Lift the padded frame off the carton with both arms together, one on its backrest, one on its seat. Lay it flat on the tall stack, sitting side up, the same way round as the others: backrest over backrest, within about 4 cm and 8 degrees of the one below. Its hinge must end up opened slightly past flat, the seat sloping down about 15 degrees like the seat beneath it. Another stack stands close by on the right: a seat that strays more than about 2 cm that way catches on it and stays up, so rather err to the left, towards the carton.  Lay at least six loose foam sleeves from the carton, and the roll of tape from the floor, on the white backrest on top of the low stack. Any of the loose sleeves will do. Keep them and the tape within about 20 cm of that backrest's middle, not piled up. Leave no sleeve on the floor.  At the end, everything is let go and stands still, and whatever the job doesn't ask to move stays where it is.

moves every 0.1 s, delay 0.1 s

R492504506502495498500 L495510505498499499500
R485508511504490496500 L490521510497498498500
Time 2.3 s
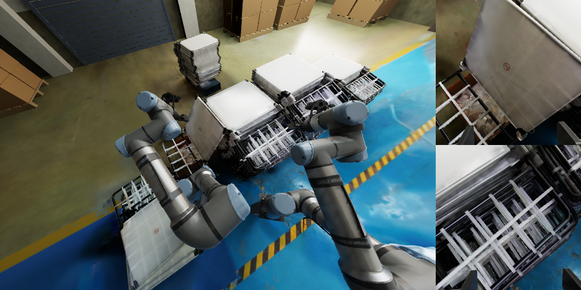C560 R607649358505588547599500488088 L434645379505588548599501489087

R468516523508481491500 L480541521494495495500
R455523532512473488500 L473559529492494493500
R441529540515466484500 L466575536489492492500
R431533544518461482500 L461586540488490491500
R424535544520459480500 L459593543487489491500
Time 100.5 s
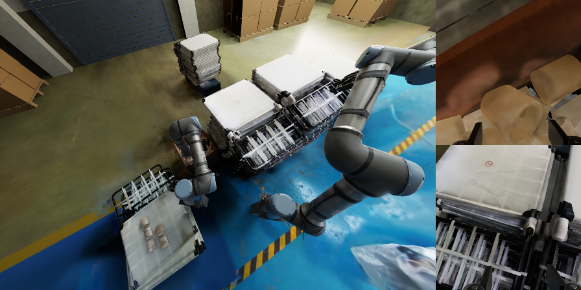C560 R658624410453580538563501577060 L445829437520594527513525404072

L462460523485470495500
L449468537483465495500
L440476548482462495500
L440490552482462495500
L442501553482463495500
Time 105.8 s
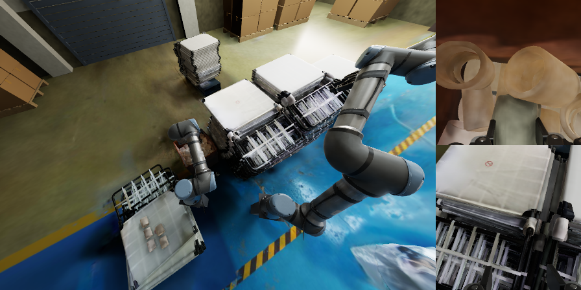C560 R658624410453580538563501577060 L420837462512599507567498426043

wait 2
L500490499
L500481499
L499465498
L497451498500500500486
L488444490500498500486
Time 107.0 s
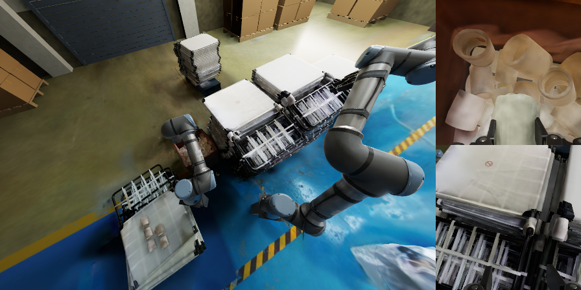C560 R658624410453580538563501577060 L413817453514599506571495430042

L451455405498482493490
L456458399498482493490
L459460395498481493490
L462462393498481493490
L462465392498480494490
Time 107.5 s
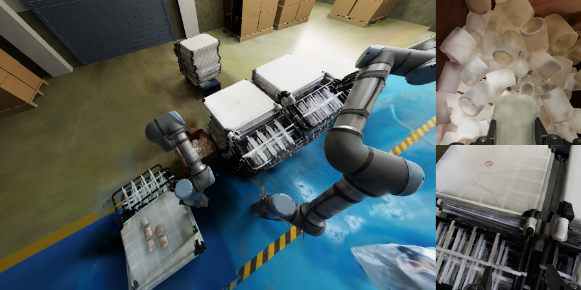C560 R658624410453580538563501577060 L399804425519598507582488444042

L462468391499480495490
L460471391499480496490
L459474391499480497490
L458478391498480498490
L457480390498480499490
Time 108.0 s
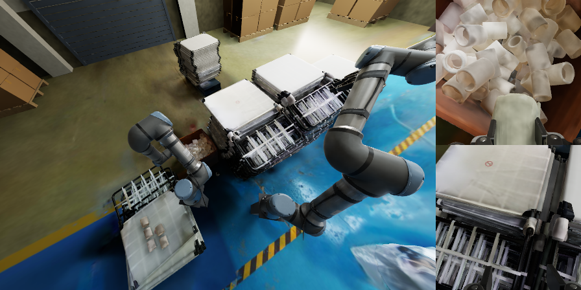C560 R658624410453580538563501577060 L387795392523597510591482463042

L457484390497480500490
L457486389497481501490
L458489388496481502490
L459491388496481502490
L461492387496480502490
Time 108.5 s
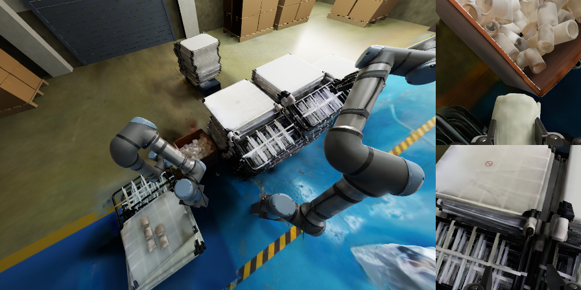C560 R658624410453580538563501577060 L374790358521597511597482482042

L462492386497479502490
L464492386498478502490
L465492385499477503490
L465492385499476504490
L465493385500475504490
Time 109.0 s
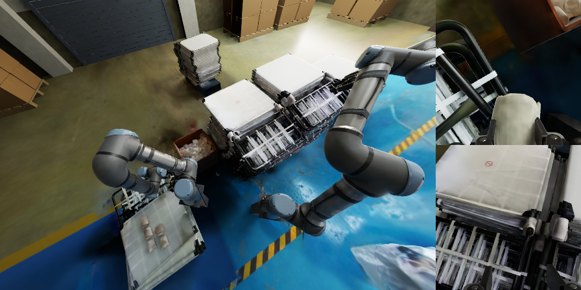C560 R658624410453580538563501577060 L362788324516598513598483505042

L465493385501474505490
L466494385501473506490
L469494384501473507490
L471494383501474509490
L476496382500474509490
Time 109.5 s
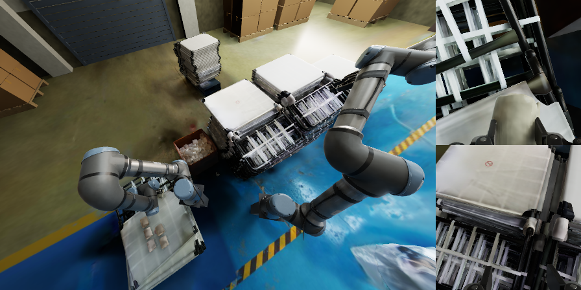C560 R658624410453580538563501577060 L352786289507598516594488531042

L483497381500475509490
L491500389499477508490
L498503397499479508490
L502509416499483506490
L505514433499487505490
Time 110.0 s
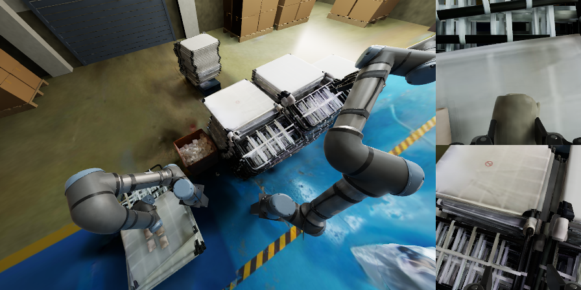C560 R658624410453580538563501577060 L347786256494598516584496554042

L504526455499491503490
L503536473499495502490
L502537486499497501490
L501534493
L501524497
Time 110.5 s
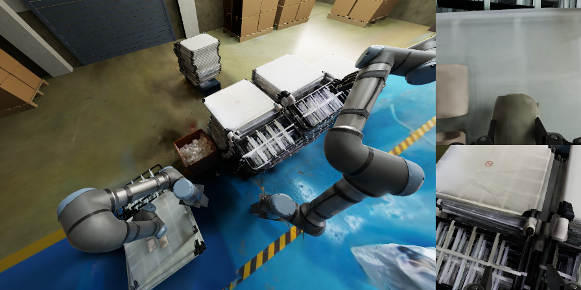C560 R658624410453580538563501577060 L349794242490598515579499562042

L501515499
L500508499
L500504499
hold
hold
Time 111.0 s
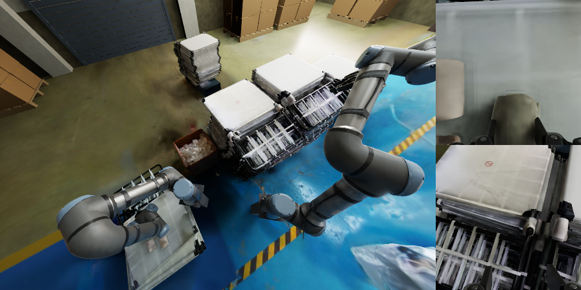C560 R658624410453580538563501577060 L349799242489598514579499562042

hold
hold
hold
L500499500500500500518
L500499500500500500518
L500499500500500500518
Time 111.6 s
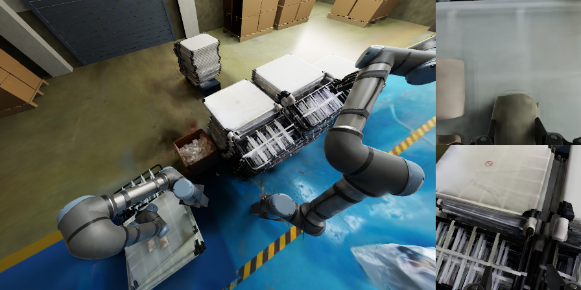C560 R658624410453580538563501577060 L349799242489598514578500562042

L500498500500500500518
L501488499500500500512
L502479497
L504469497
L505463498
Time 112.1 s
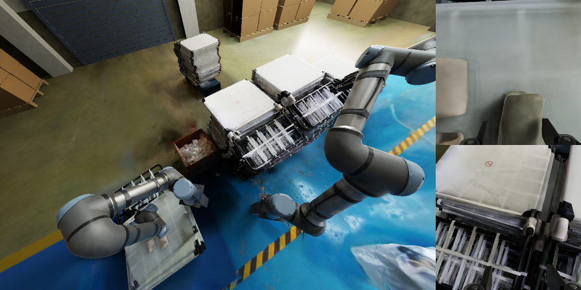C560 R658624410453580538563501577060 L349797241489598514578500562060

L509469516500504498500
L512476535500507496500
L520489562498513492500
L528499585497517489500
L540506598495521487500
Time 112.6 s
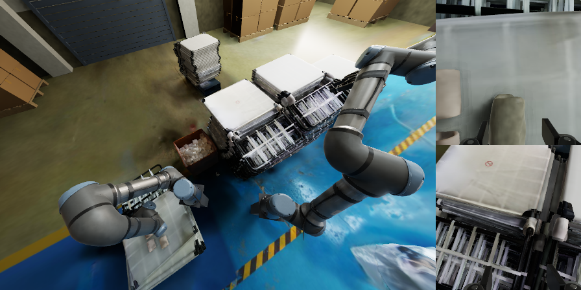C560 R658624410453580538563501577060 L352789248493599514582498558060

L549509604494523486500
L559510605493525486500
L567510605492526487500
L572509603492527488500
L575508601492528489500
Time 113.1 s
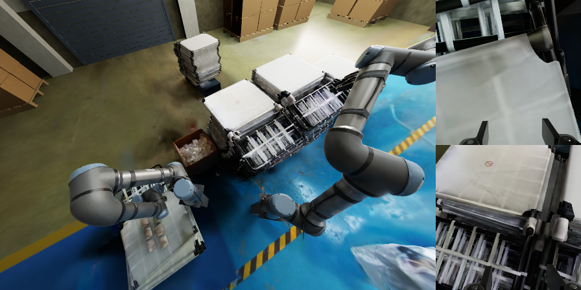C560 R658624410453580538563501577060 L365791279510599508592488537060

L577510599493529490505
L578511598495529491505
L580515596497528492506
L582518594498527492506
L585523590499526493500
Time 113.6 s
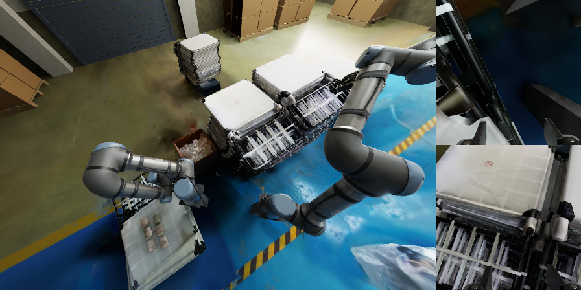C560 R658624410453580538563501577060 L387795310520598497597480510065

L588526587500526493500
L590532582501526495500
L593536577501526496500
L594543572503526500505
L595548568504527502505
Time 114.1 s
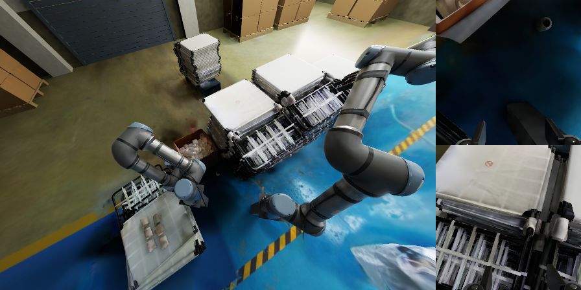C560 R658624410453580538563501577060 L412803337525597491595474484066

L595555564508527505507
L595559561511527507507
L596563555515527508500
L597566550518527508500
L598571539520525506500
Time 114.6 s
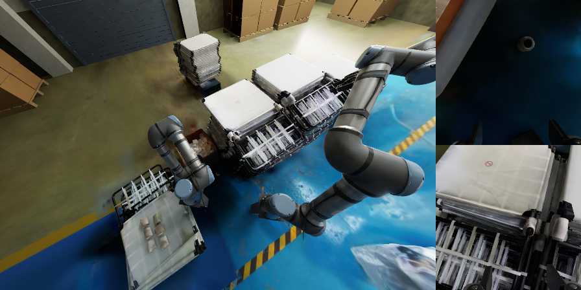C560 R658624410453580538563501577060 L438819357516598494588482456073

L599574529520524505500
L586583517517520502500
L573590508514517501500
L551596501510511500500
L532600497506507500500
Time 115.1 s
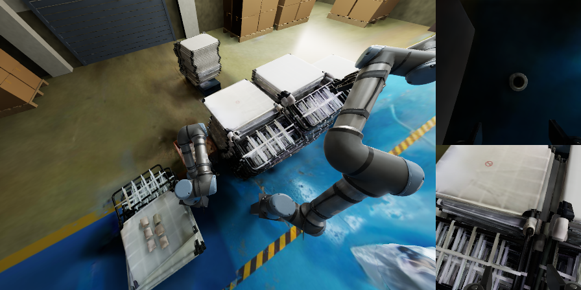C560 R658624410453580538563501577060 L465843367511599509576497435073

L518592496503504500500
L509583495
L505565496
L503550496
L502532496
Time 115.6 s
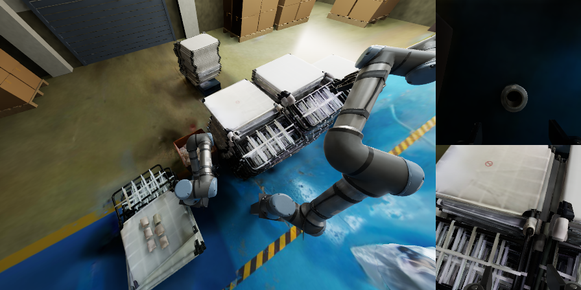C560 R658624410453580538563501577060 L470869366512599512573500431073

L501519497
L501510498
L501505498
L501503499
L501502499
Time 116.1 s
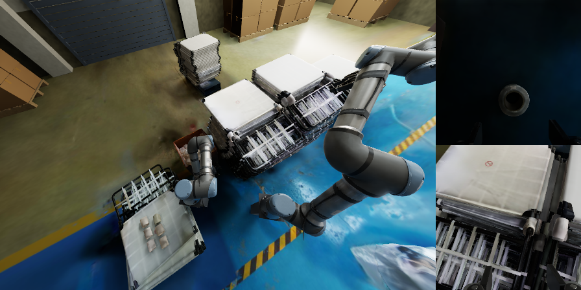C560 R658624410453580538563501577060 L471875366512599512573500431073

L501501499
hold
L501501498
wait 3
L504509502
L508517506
L511527508
L512534510
L511539509
L510541508
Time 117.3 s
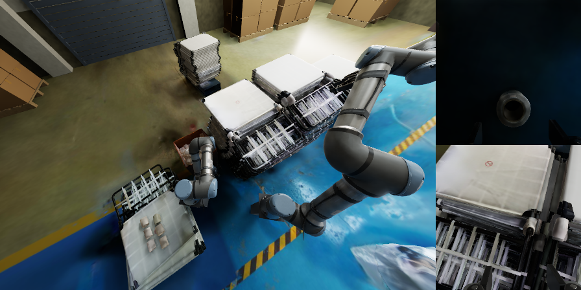C560 R658624410453580538563501577060 L473881367512599512573500431073

L507537506500500500489
L506532505500500500489
L504523503500500500475
L502514502500500500475
L501508500500500500484
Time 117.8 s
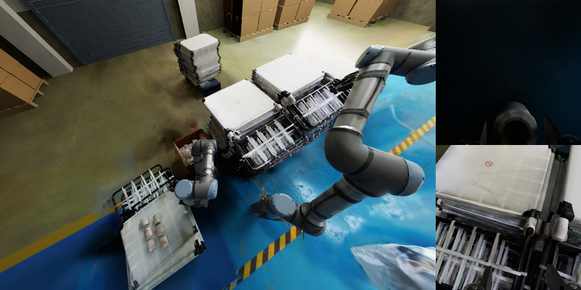C560 R658624410453580538563501577060 L475891369512599512573500431063

L501504500500500500485
L500502500
hold
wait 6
L500499499500500500492
L500499499500500500492
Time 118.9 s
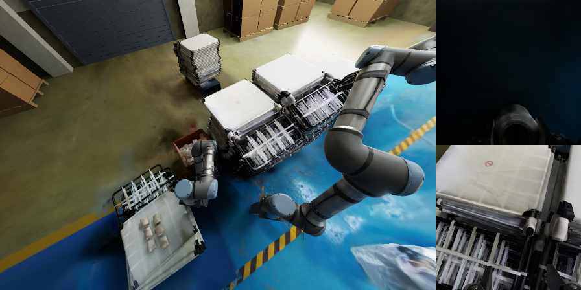C560 R658624410453580538563501577060 L475892370512599513573500431047

L500498499500500500472
L500497499500500500472
L500497499500500500473
L500498500
L500498501
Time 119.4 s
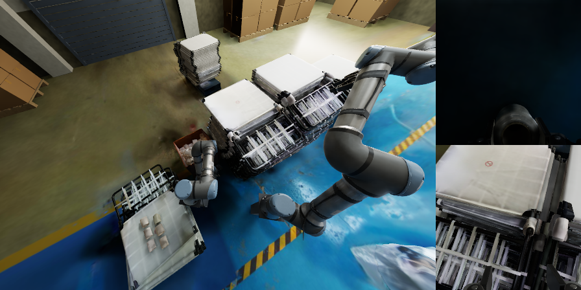C560 R658624410453580538563501577060 L475892369512599512573500431047

L500498502
L500498501
L500498501
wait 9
L500491500
L500481501
L500459501
L500439502
L493422501498500500490
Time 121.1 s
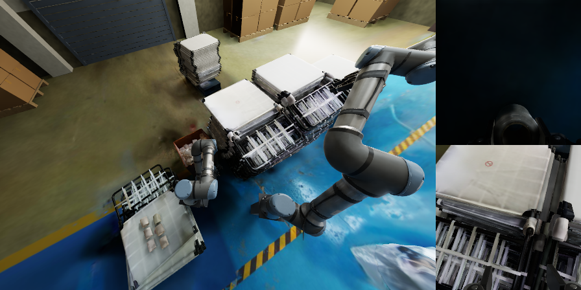C560 R658624410453580538563501577060 L475887370512599513573500431047

L486410500497500500490
L469405496493501501490
L455402491490502501490
L443404481487503500490
L436405472484504499490
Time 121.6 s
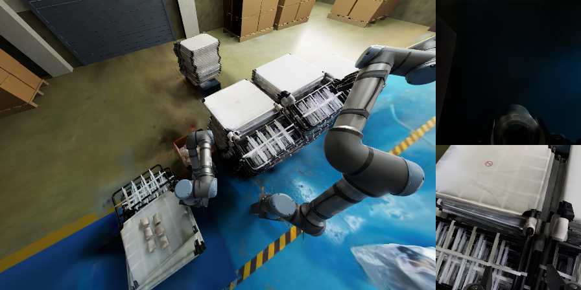C560 R658624410453580538563501577060 L469861370511599508572497431047

L434407463484504496490
L434409455483505495490
L433411451485504493490
L432413449487503492490
L429417448490502492490
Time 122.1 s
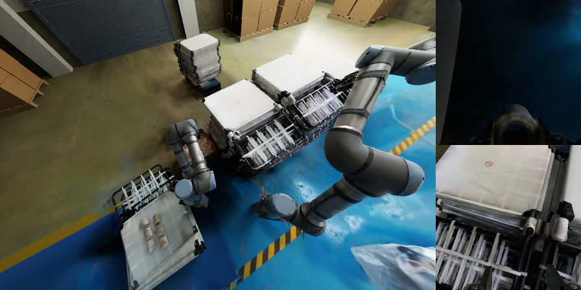C560 R658624410453580538563501577060 L449833359514599491569483429047

L426420448493501492490
L421426447496499494490
L418431446498498495490
L414438443499497497490
L412444440500496499490
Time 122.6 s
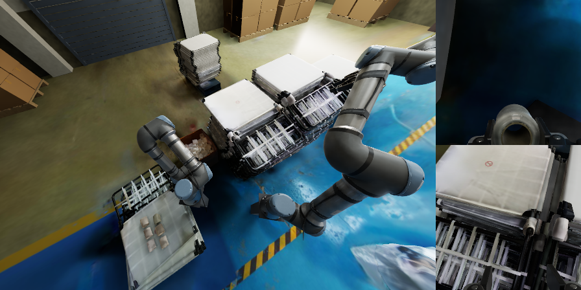C560 R658624410453580538563501577060 L425809344521596484567474430047

L411452435501496500490
L411457432502495500490
L411465428503496500490
L411471425503496500490
L410479423505496500490
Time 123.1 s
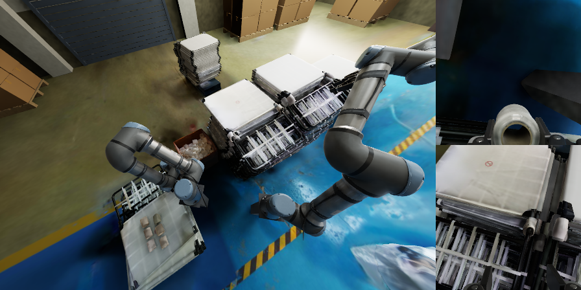C560 R658624410453580538563501577060 L398795325522597487570475433047

L408484422506497500490
L407489422507498500490
L406492422508498501490
L407495420509499501490
L408496419510499502490
